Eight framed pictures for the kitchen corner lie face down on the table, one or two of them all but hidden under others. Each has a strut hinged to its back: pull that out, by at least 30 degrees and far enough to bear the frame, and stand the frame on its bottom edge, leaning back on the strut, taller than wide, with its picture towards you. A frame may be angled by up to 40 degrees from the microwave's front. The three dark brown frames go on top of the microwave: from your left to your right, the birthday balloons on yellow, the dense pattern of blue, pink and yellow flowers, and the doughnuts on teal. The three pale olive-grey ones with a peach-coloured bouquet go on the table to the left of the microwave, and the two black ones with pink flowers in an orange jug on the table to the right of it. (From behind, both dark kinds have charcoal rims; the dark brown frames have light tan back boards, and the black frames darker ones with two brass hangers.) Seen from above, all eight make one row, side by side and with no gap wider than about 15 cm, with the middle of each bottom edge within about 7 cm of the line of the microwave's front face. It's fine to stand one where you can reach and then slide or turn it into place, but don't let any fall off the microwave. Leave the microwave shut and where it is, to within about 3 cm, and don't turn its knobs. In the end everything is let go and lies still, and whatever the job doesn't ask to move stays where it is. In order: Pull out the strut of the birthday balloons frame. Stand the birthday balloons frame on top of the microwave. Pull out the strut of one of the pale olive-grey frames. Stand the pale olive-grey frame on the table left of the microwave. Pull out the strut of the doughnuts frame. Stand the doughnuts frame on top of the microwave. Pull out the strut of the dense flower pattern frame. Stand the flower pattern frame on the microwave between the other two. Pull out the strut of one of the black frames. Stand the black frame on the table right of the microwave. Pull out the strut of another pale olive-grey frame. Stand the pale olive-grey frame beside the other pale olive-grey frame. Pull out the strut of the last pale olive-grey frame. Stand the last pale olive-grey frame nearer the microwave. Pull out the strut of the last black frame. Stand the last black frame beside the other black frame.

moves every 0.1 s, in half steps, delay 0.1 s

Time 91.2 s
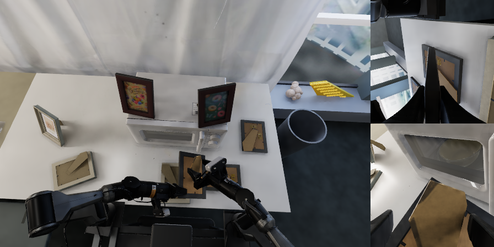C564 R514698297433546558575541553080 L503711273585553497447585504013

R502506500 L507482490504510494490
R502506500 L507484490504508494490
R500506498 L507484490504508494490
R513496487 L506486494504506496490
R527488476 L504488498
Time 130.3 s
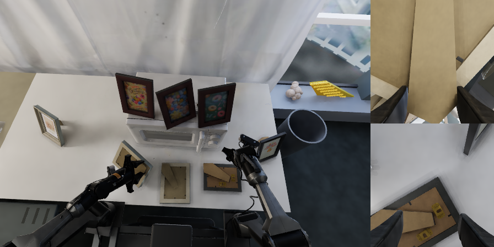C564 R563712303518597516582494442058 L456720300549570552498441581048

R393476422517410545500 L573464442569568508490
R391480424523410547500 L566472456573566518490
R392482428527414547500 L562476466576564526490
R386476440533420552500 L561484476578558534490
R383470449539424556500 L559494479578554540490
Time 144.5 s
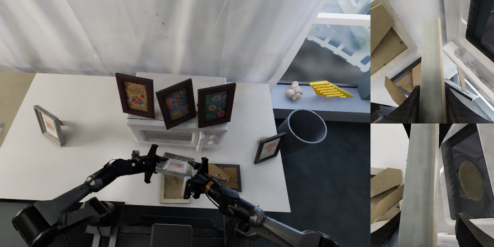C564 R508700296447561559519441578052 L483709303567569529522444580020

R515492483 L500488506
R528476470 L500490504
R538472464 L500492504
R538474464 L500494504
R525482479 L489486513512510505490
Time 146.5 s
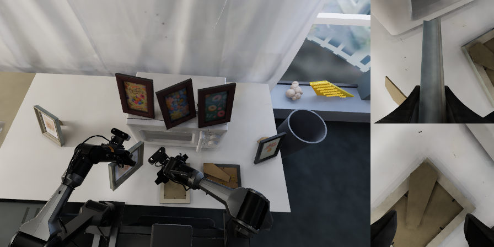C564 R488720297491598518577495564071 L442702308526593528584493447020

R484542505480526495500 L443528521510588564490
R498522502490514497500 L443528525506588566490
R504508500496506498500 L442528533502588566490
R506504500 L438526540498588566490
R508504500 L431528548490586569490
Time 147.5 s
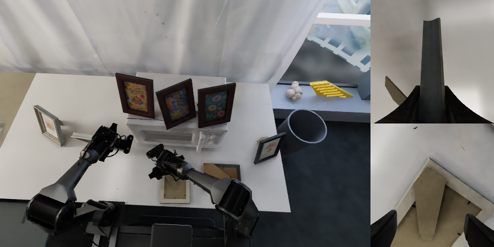C564 R485726298495600508586500552071 L417710324475594522477516404020

L356536572456546571490
L355536564458534563490
L378532545467520546490
L400528530476512535490
L441518515485508521490
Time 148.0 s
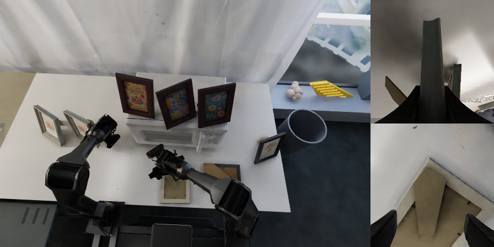C564 R485726298496600508586500552071 L389718338440580509452474416020

L471510510491508513490
L488506507494506506490
L494504504496506504490
L494504502496506504490
L494504500494506504490
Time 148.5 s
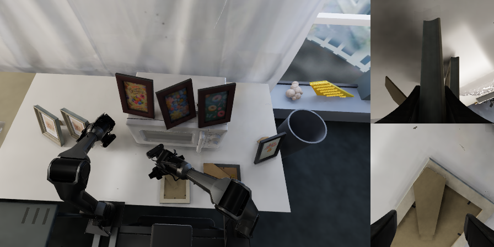C564 R485726298495600508586500552071 L385719340437577508452469418020

L494506498494504504490
L496506498
L498504496
L500502496
L500502496
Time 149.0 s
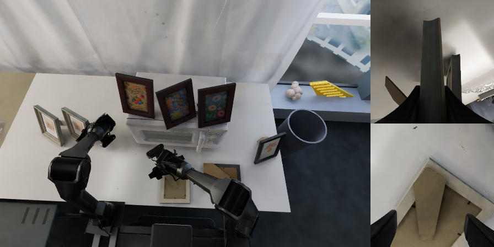C564 R485726298495600508586500552071 L384720340436576508451467419020

L500502496
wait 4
L488506505504498496490
L477512511508496492490
L479520513508496494490
L489524511506498496490
L498524508
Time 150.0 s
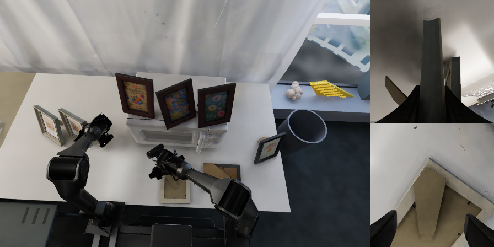C564 R485726298495600508586500552071 L381722341437577508452469418020

L502524508
L500516506
L500508506
L502502504502500500539
L502500504502498500539
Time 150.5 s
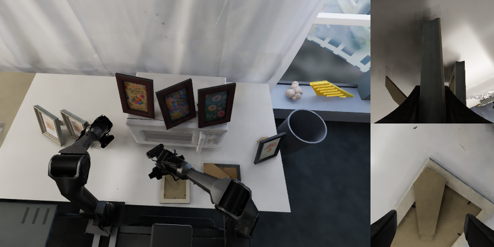C564 R485726298495600508586500552071 L381725341437577509451470418024

L502502504502498498530
L502502502502498498510
hold
L502502502
hold
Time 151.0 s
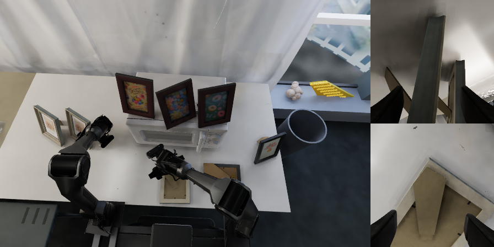C564 R485726298495600508586500552071 L380725342437577509451470418057

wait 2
L520484499
L536464496
L544452491
L545446489
L529460490
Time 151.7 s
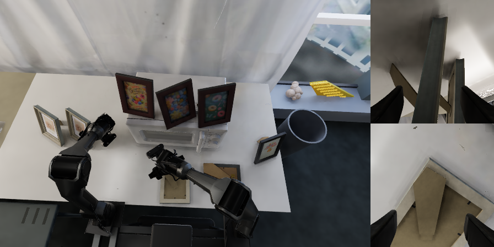C564 R485726298495600508586500552071 L384722342438578509452471417057

L516476493
L506488494
L504490496
L504492496
L504492496
L504492498
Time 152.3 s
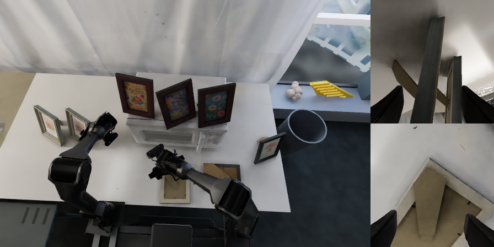C564 R485726298495600508586500552071 L387718341437577509452471417057

L502496498
hold
hold
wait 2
R492530506502500502494
R485558515504500502494
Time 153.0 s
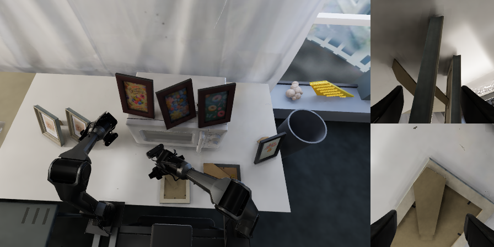C564 R485727298496600508586500552070 L388717341437577509452470418057

R481580519506500504500
R483588519508500504500
R489570515506500502500
R493554510
R496542506
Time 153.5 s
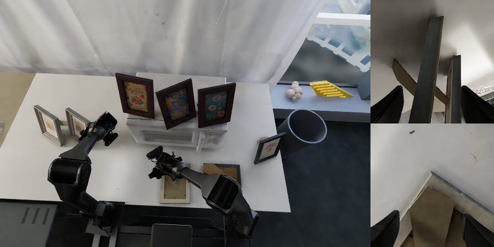C564 R482741301495599510586500551065 L388717341437577509452470418057

R498538506
R500528504502498500460
R502518502502498500460
R504518500502498500460
R508520496500496496460
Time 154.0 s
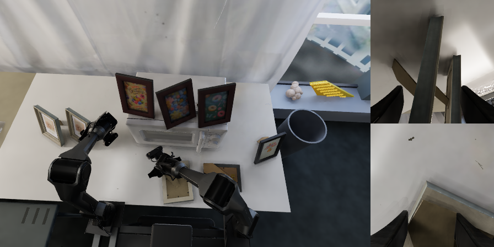C564 R481744302493599511587501550047 L388717341437577509452470418057

R506520496500496496460
R506520496500496496460
R506518496
R506518496
R506518496
R506518496
R506516496
R506516496
R506518496
R506516496
R506516496
R506518496
R506518498
R506516496
R506516496
R506494496
R506472496
R521454479486512499490
R536436464472526504490
R551440443454546509490 L523494487502506494500
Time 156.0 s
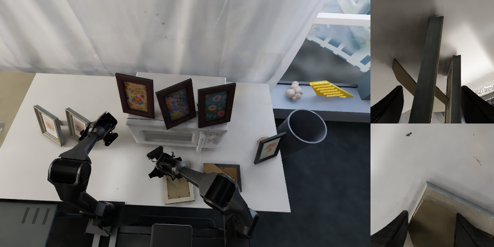C564 R483742301495600508588501548047 L388717341437577509452470418057

R558454427443556513490 L545490473503512490500
R559474418435562516490 L579488451505520480500
R557484417433562518490 L604490436506528472500
R548482425435564522490 L624494423506532466500
R540480434437564526490 L632498418506534464500
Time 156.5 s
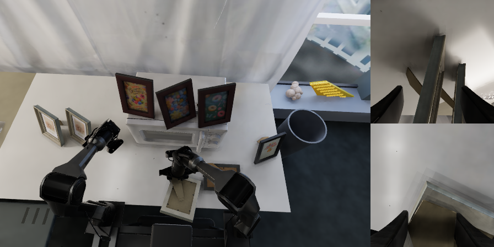C564 R495738286483595474598518504047 L401714332448583518440479423057

R533476450444568529490 L636500420506534464500
R530474462450570533490 L638498422504534464500
R529472484458576532490 L642494424502534462500
R526470502464580532490 L644490426500534460500
R527470524470584530490 L642486424500534460500
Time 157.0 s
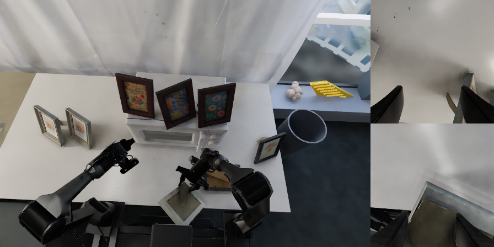C564 R503736278450577459581524447047 L429711316476592532419499441057

R528470538474586528490 L640482424498536460500
R533468554475586525490 L636474420498540458500
R536466562477586523490 L634468418497542456500
R538464564479580521490 L635456416499548452500
R536464562481572521490 L635446414501552450500
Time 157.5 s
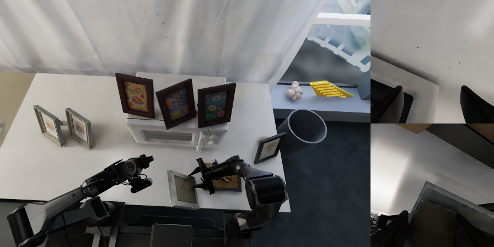C564 R511733287424563486531518407047 L456707299511594532408522467057

R527466551485558519490 L631436412505556448500
R520468539489544517490 L627430411507556446500
R507470524495526514490 L620436421507550453500
R499474512499514510490 L614444433510544459500
R492474506501506510490 L594472461507528478500
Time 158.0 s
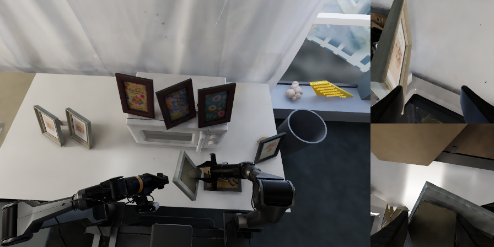C564 R517731296419559508498510401047 L481696281550584522414551503057

R490476503501502510490 L577498484504514492500
R490476503501502510490 L550508497
R490476503501502510490 L528502502
R490480503500502508490 L516496505
R494486502 L514494505
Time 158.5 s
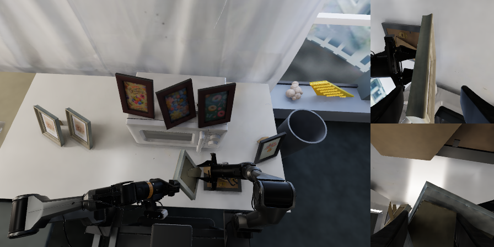C564 R517730297419557509496510401047 L491696277556581518417554512057

R496492500 L514494505
R498496500 L514494505
L510494503
L506496502
hold
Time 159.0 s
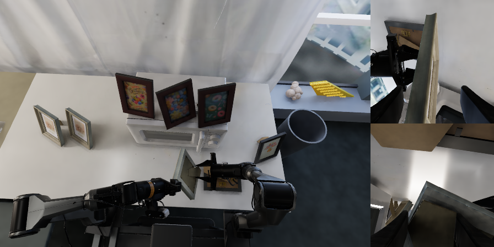C564 R516728297417555509495510401047 L492695278557580519418556512057

hold
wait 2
L512512497504496504500
L524524495506492508500
L540546496511486511500
L550560497515482513500
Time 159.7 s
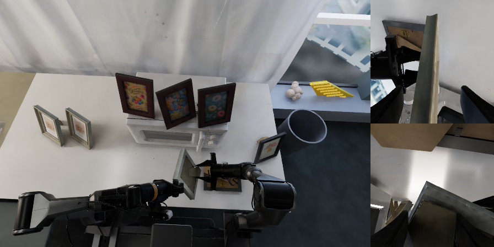C564 R516728297417555509495510401047 L495698277554581522416553511057

L546560503513484511500
L541554510510488507500
L533544514506492504500
L527538514504496502500
L517524511502498500460
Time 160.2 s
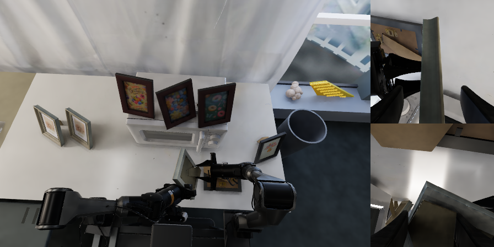C564 R516728297417555509495510401047 L504710278546583532411546508057

L506510508500498498460
L500502506500498500460
L498500506500498500477
L500498504500498498480
L500498504500498498480
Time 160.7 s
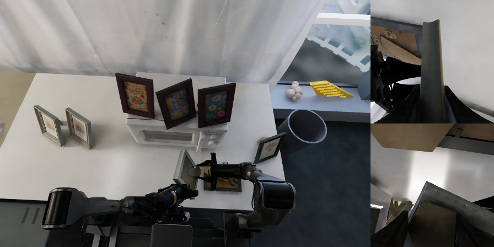C564 R516728297417555510495510401047 L505712278545583533411545508021

L500498504500500498480
R508496500501502490490 L500498504
R516492499501506478490 L500498504
R526486497502508464490
R530482494500510458490
R532478494501512452490
R532474492501512448490
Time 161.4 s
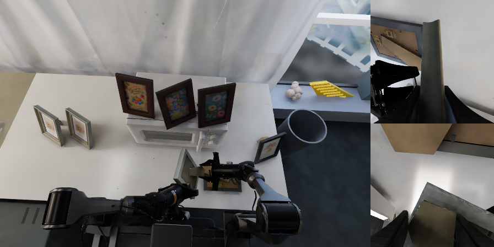C564 R519726297428568514492512401047 L505712278546583533411546509021

R530472492501512448490
R530470492503512450490
R524472493503510456490
R520474495504508460490
R512484497502504474490
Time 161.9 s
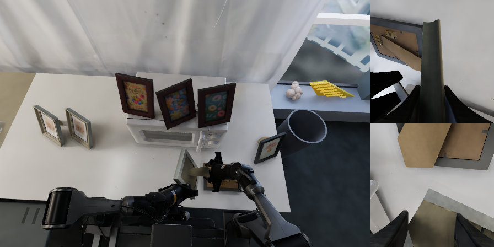C564 R525721296457588519489516402047 L505712278546582532412546509021

R506492500501502486490
hold
hold
hold
hold
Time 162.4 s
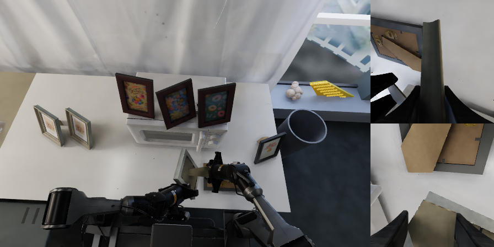C564 R527719295467592520488517402047 L505712278546583532412546509021

hold
hold
R500502502502498500520
R500502502502498500520
R500502502502498500517
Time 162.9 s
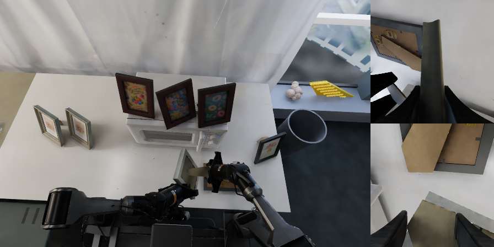C564 R526719295467592520488517402049 L505712278546583532412546508021

L502500494
L504500492502506502490
L504500494
L504500494
R512474493 L504500494
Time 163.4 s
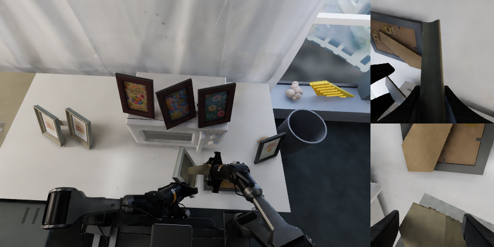C564 R526719295467592520490518402066 L505712280545583533412547505021

R521446487 L502502494
R527438488506482494500
R530444494511462485500
R528470504519434475505 L483500513500494504490
R527490510524418471505 L463500526502488506490
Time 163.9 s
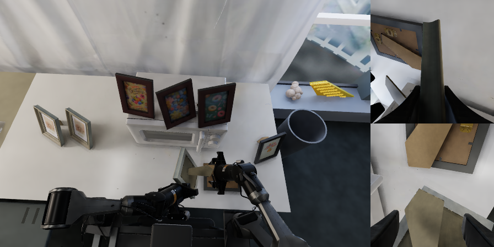C564 R530712292467593518503520402067 L505712279546583533412546508021

R525504511524408469500 L431496548503480510490
R525512513522404469500 L402496564503472514490
R525516511518402469500 L372500570503468522490
R525516511516400471500 L356504566501466526490
R527516508514400473505 L343508557500466528490
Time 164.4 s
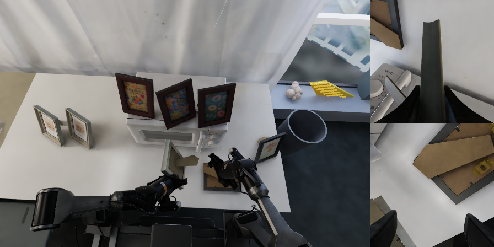C564 R534713292474596513559527424071 L493710287537584540409541497021

R527516508512400473505 L338510547500468528490
R527514508511398475500 L336514536500472532490
R527512508511398477500 L335518526498476536490
R527508510509398481500 L335522518496484542490
R525508511509398481500 L332526512495492546490
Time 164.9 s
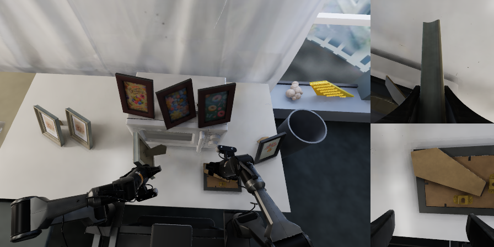C564 R541718291483598504598517492075 L459710298509588546405521477021

R523506515507398482500 L335530514493504556490
R523506517507396484500 L335530520490512567490
R521506521507396484500 L357520558486508571490
R519506525507396484500 L379508593484500571490
R516512529505404484500 L406504612487476553490
